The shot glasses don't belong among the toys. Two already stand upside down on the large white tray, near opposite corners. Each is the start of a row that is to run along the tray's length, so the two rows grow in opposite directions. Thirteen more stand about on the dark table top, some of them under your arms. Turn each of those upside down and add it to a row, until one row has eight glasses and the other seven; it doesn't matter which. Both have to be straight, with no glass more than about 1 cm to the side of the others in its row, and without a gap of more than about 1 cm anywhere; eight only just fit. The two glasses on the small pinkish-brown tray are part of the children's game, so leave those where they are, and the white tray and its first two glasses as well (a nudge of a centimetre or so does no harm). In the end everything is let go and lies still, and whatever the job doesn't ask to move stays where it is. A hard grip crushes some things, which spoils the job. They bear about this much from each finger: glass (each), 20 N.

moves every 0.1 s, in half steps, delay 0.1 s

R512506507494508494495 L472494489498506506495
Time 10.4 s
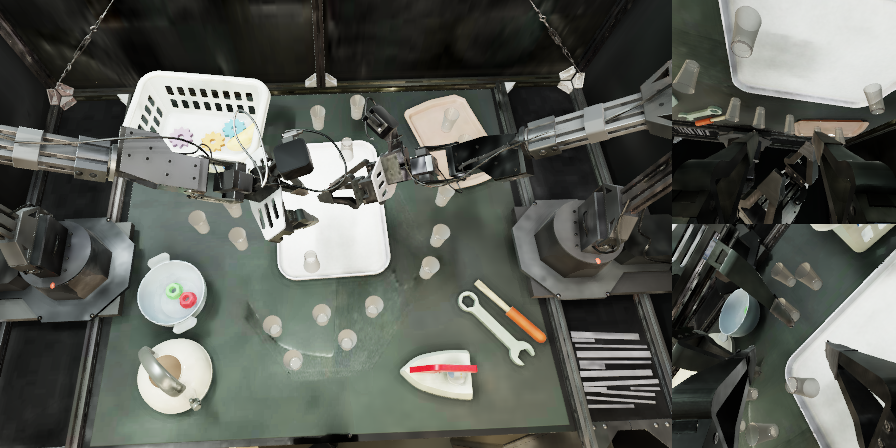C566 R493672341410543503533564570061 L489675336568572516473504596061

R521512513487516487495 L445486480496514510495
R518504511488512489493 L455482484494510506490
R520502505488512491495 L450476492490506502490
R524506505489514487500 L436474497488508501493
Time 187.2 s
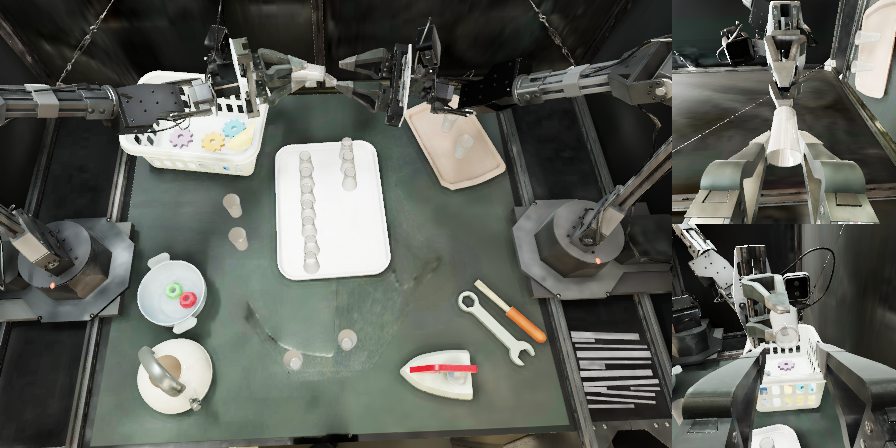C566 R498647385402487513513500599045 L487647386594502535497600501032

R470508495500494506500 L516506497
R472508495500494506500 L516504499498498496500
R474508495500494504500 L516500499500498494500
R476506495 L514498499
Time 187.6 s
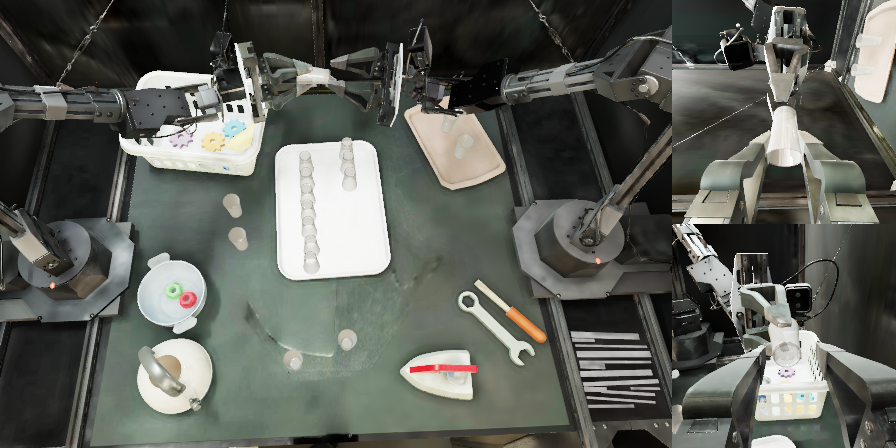C566 R495647385402484511512499599045 L489648386593501536499600499032

R482504493 L510498500
R486508493 L506498500
R488510493 L506498500
R488510491 L506498500
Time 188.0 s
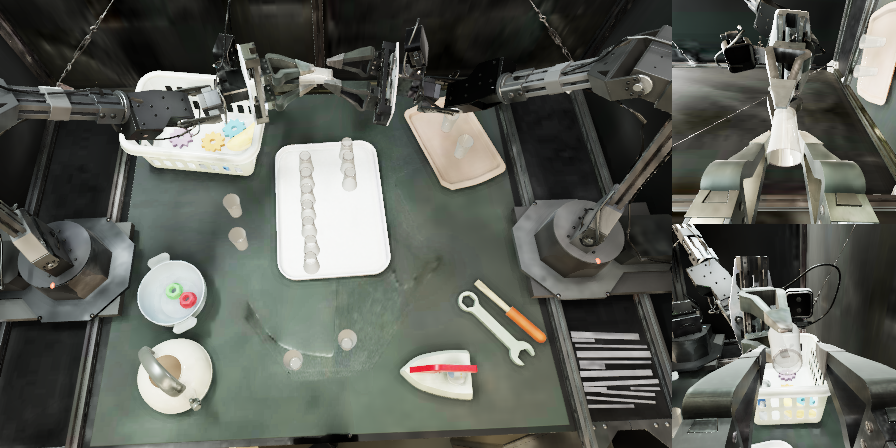C566 R494647385402483511511498599045 L490648386593500536500600499032

R488506491 L506500500
R488508493 L504500498
R492504494
R496502496
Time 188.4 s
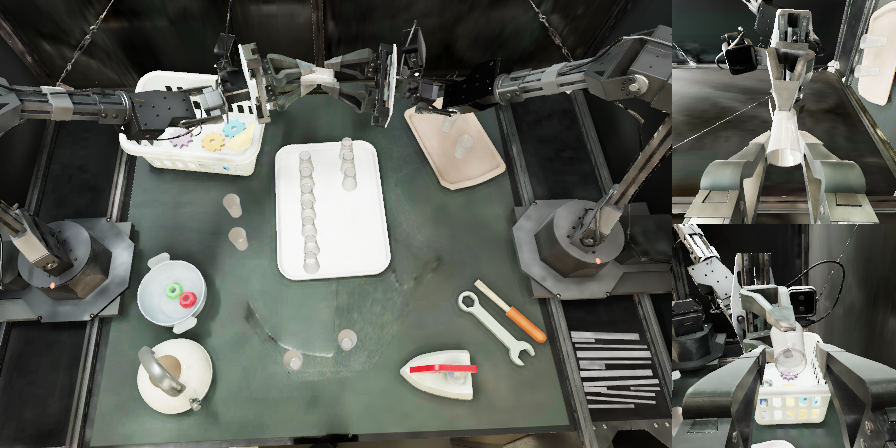C566 R493647384402483510510499599045 L491648386593500536500600500032

hold
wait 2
R500502500500500500495
R500500500500500502495
R500500500500500500490
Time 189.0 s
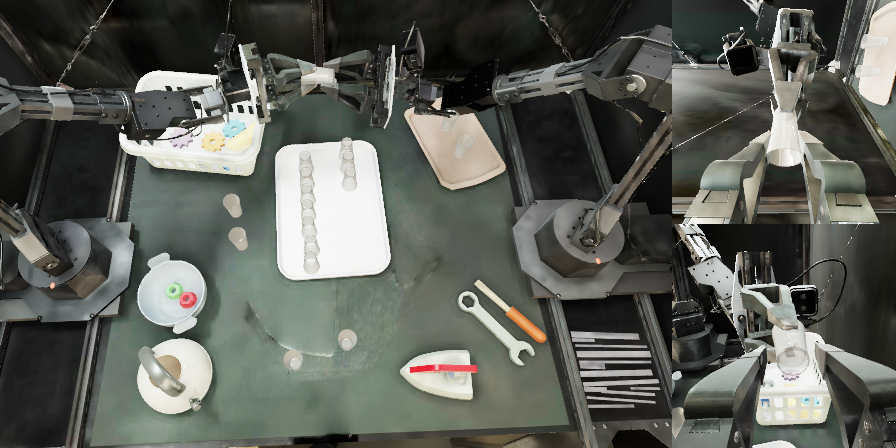C566 R493648384402483510510499599041 L491647386593500536501600500032

R500500500500500500490
R500500500502500500490
R500500500502500500490
R500500500500500500490
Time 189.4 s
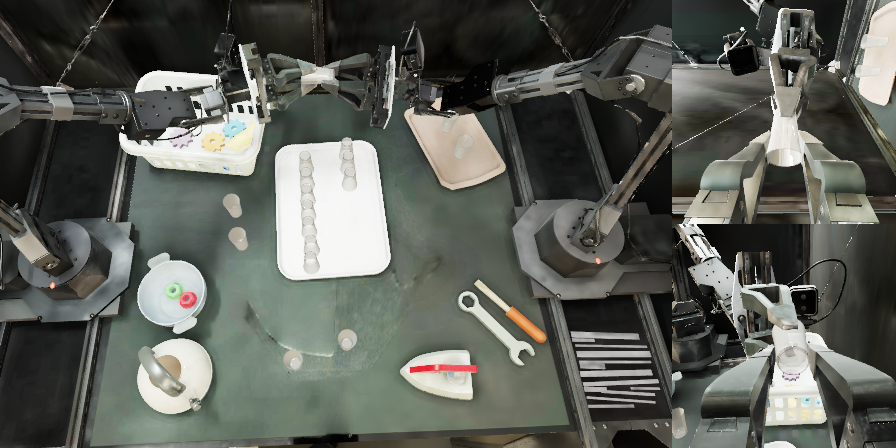C566 R493648384402483510510500600027 L491647386593500536501600500032

R500500500500500500490
R500502500500500500490
R500500502500500500495
R500498502502500500495
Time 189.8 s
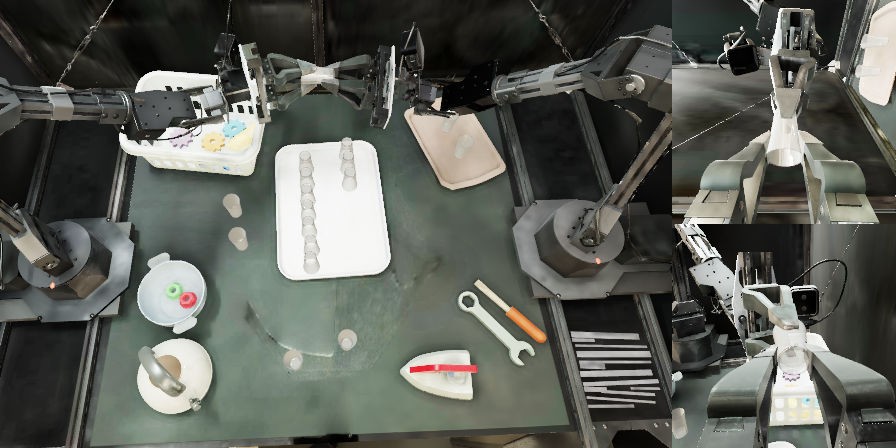C566 R493648384402483510510500600025 L491647386593500536501600500032

R500498500502500500495
R502502502500500500505
R500502500
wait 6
L498500500500500500520
R502498500 L498500500500500500520
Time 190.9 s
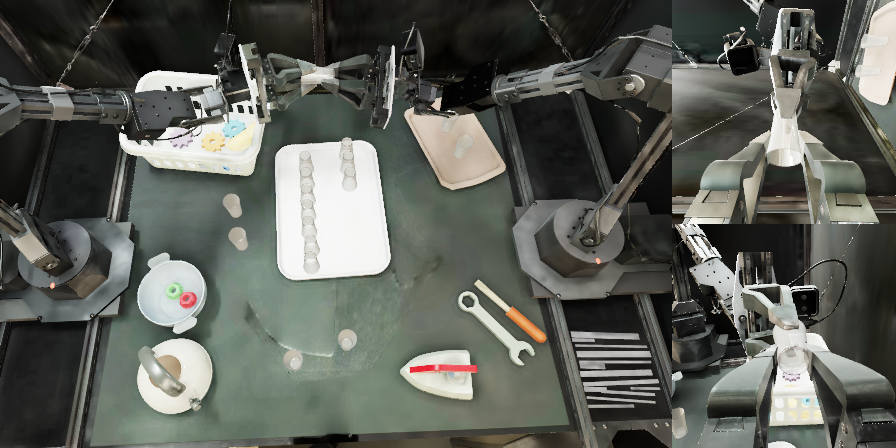C566 R493648384402483509510499600026 L491647386593500536500600500039

R526500499494504496500 L480502503500500504512
R550500496490508492500 L464500502502500508500
R558502499481510481500 L456500504503500516500
R554506502473512473500 L458498506507502522500
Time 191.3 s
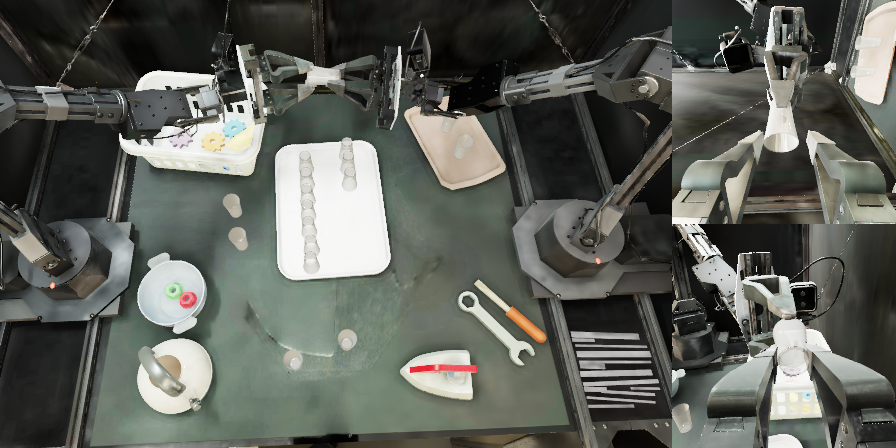C566 R497647383402488512512503599026 L488648385594504534496600501051

R556508504471506467500 L458500504509504528500
R562512503472502463500 L456502502511504531500
R572512507476500461500 L450498502511502531500
R576516507478500461500 L448496504511502531500
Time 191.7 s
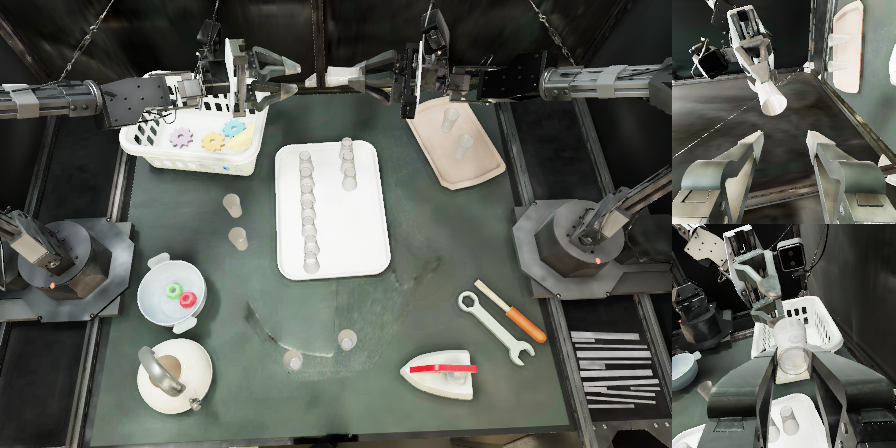C566 R507647383401510513515519597026 L481649385593519531478597506051

R576514507482502459500 L444494506513504531500
R572512507484506459500 L442496507515504531500
R562510507488512461500 L442494509517504529500
R552512504490518464500 L444494508515504531500
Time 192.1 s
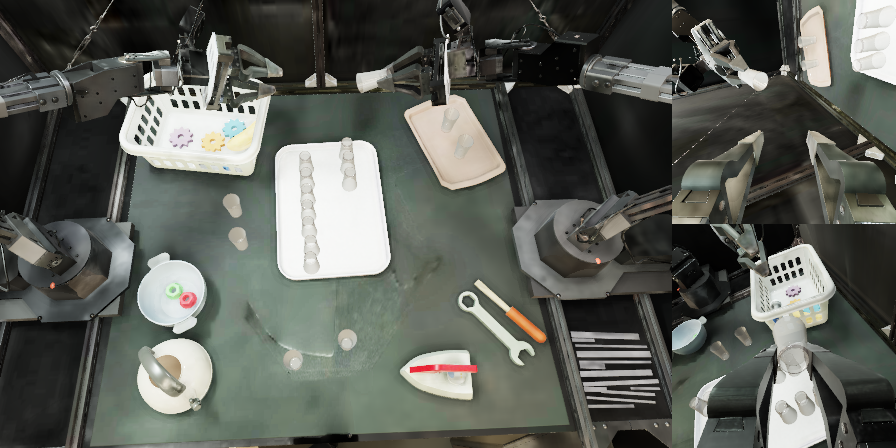C566 R519649383407534512523529593026 L472649384590534528461592512051

R540518500490524466500 L446494506515504531500
R530522495491526468500 L448496506515504531500
R513524487493526472500 L448502500515502531500
R507524484495526474500 L448508494515502529500
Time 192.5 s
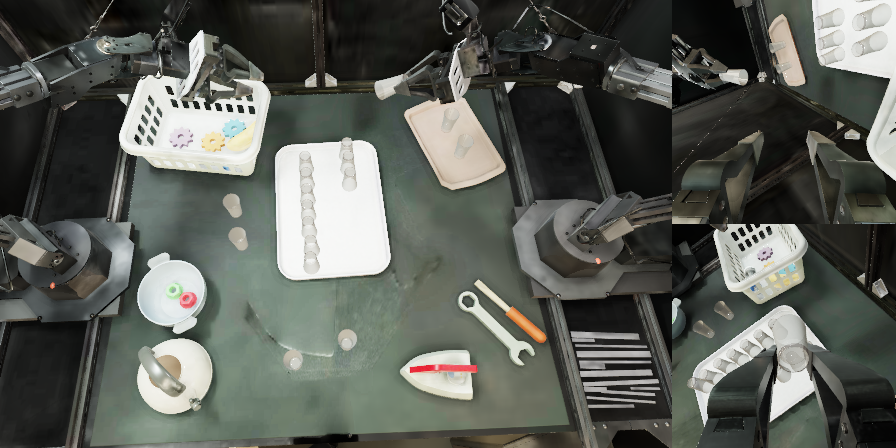C566 R525653381418554521544532584025 L464650382583549526445582519051

R499524484497524478500 L451516486515504529500
R497522486499522480500 L451526478513504531500
R491522486499520482500 L454542464511504531500
R489522483499520482500 L458548454513504531500
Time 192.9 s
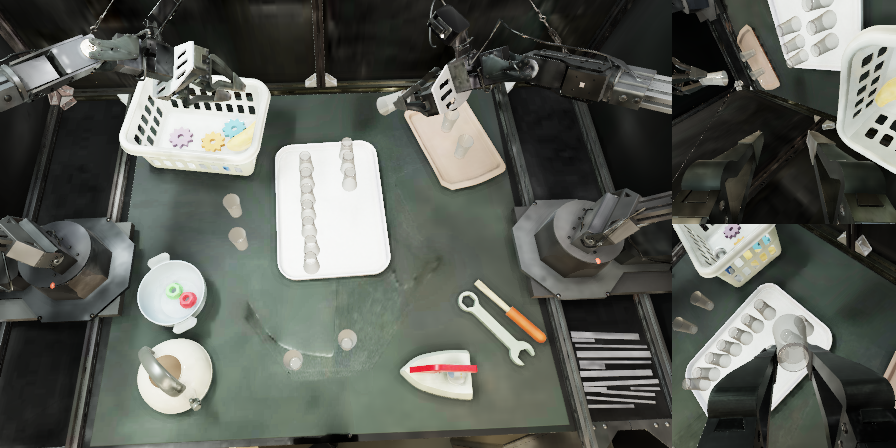C566 R525658377430566529561532573025 L455654378574562528432569526051

R483528479499522482500 L464554446511504529500
R481532475497522482500 L466554444511504529500
R483520483501512486500 L476540461509504520500
R479524481499514486500 L480540459509504520500
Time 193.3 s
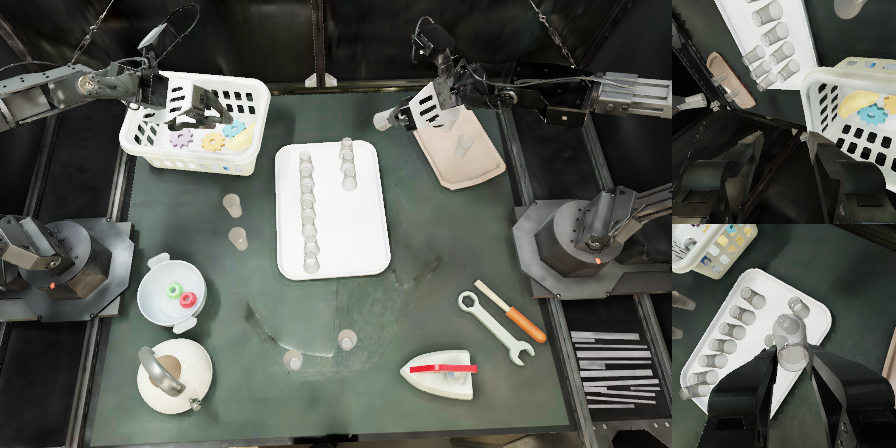C566 R523664373442574534573528562025 L450662368563572529423555532051

R473528477493522484500 L480548455509502522500
R475526475493516486500 L486540461507504518500
R471526471493516486500 L488544457509506518500
R469534471489524483500 L484552453509504522500
